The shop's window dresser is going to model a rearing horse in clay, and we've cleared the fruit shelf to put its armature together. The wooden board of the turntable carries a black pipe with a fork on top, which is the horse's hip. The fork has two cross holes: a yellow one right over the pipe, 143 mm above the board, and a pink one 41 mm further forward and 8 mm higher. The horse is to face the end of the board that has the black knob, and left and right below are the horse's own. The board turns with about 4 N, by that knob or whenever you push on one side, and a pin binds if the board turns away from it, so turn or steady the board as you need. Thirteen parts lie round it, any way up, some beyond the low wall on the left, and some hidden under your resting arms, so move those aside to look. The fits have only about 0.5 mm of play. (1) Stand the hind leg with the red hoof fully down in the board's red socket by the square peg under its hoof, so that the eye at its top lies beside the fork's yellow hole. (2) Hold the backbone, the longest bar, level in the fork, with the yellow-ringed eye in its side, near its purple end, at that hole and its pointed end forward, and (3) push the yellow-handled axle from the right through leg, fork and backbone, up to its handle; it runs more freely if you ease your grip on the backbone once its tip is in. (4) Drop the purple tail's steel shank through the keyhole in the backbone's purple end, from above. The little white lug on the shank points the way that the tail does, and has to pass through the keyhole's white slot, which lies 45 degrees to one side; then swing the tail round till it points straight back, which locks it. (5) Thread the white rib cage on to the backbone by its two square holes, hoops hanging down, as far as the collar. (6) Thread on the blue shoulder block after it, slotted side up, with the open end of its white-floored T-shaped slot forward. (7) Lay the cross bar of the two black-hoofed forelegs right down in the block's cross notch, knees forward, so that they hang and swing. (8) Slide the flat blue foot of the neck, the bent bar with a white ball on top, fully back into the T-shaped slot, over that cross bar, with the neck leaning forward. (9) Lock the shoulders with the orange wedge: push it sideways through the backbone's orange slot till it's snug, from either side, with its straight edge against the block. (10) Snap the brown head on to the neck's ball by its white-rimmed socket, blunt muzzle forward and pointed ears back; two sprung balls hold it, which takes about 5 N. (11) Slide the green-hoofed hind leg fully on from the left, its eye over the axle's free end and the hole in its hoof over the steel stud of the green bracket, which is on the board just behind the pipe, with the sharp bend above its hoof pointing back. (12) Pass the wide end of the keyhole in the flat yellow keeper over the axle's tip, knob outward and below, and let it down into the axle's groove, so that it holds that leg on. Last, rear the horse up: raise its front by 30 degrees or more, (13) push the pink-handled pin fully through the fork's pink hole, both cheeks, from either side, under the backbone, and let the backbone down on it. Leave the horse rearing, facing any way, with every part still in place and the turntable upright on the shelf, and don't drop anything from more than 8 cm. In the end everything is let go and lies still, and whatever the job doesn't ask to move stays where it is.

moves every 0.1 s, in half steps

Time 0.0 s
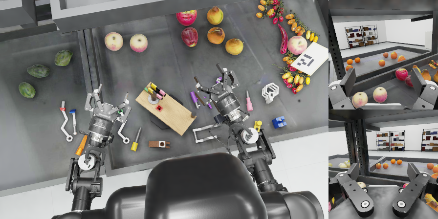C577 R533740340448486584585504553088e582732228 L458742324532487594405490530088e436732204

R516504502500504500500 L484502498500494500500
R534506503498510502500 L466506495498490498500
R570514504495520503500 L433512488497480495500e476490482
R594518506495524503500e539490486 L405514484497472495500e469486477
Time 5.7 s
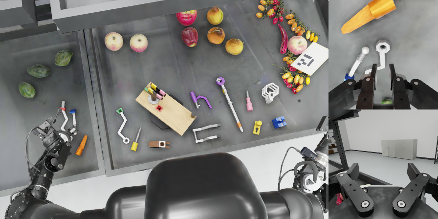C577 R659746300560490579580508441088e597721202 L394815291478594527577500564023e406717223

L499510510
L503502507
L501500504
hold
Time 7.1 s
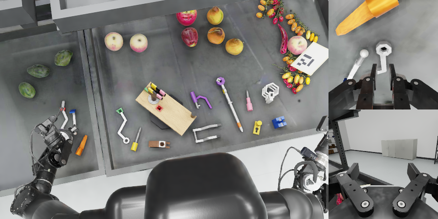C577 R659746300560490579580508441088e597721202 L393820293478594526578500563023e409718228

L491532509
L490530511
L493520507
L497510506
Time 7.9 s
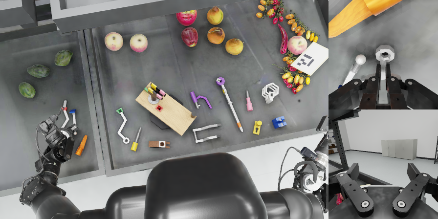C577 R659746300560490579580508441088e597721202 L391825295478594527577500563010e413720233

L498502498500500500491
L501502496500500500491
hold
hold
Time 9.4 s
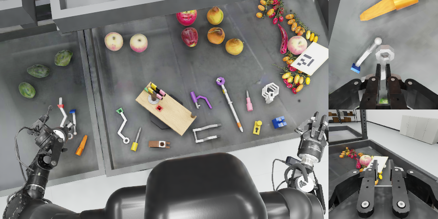C577 R637764305538519590592494462023e598717198 L397809295490594532566482573010e405716222

R394580521457466502500 L572436519518460448491
R394580521459466502500 L597446527517458442491
R395578523459464502500 L609454530513458439491e503502482
R393578524459464502500 L619454532507458436491e503502492
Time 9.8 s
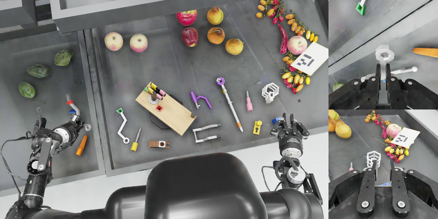C577 R615783308515549586599488489023e603717201 L418798301519588543525453585010e406717216

R393576526461464502500 L607450530503460440491
R393576526461464504500 L602446532499458437491
R397576527459466502500 L600444531498458435491
R399576527462468500500 L591440530493460436491
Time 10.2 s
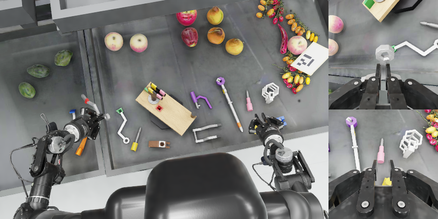C577 R593800312495573568598491517023e605720215 L440787307543574552475455586010e409720215

R400574532463468503500 L587436527489462436491
R421566531471474504500 L581434526485464435491
R438554533480480501500 L575434523483464437491
R464540523488490500500 L573438523479468436491
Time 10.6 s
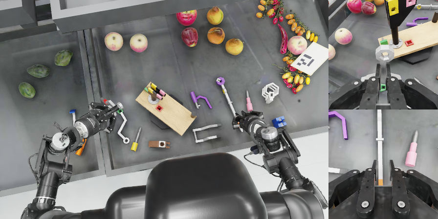C577 R578814316484585550594498535023e601724233 L456774312559556558437487576010e413723214

R479524519 L573440523478470434491e523516508
R495512507 L577450528474472433491e528518514
R496504501 L583460529471476435491
L591478528471482439491
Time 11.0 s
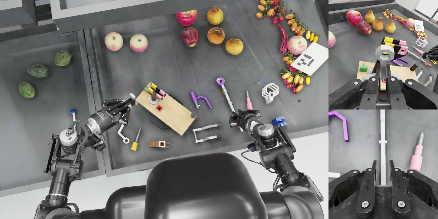C577 R577816318483585549594498535023e599725236 L472765317570537561428535560010e420727217

L595492530470484443491
L579504526476488458491e537514534
L564510520482492469491e517504533
L535516511492498485491
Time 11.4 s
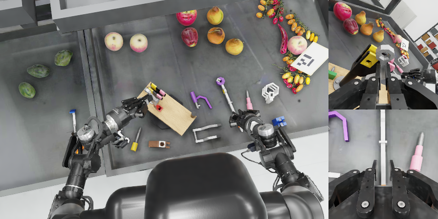C577 R577816318483585549594498535023e599725236 L487768321574527562438563546010e428730222

L517510507497500493491
L505500505
L503494505e489496508
L501494504e489494506
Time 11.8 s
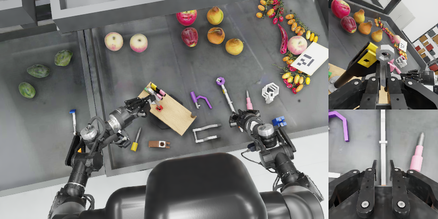C577 R577816318483585549594498535023e599725236 L488769322574526562439565545010e429730224

L497496504
L500496502
L500496502
L500496502
L500496502
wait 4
L498500500
L498500500498500498491
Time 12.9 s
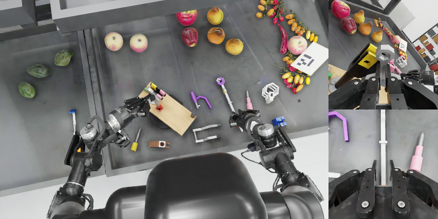C577 R577816318483585549594498535023e599725236 L488768322574526562439565546010e428730225

L498504502496500497491
L496510501494500497491e480490513
L498512502e476488515
L498518500
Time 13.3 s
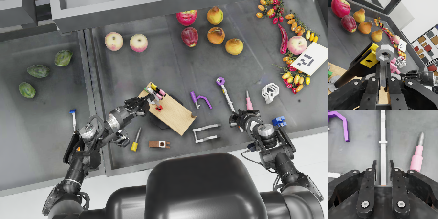C577 R577816318483585549594498535023e599725236 L488770323575526561440567544010e425729227

L500514500
L500512500
L504512501498500498491
L504514501e488492514
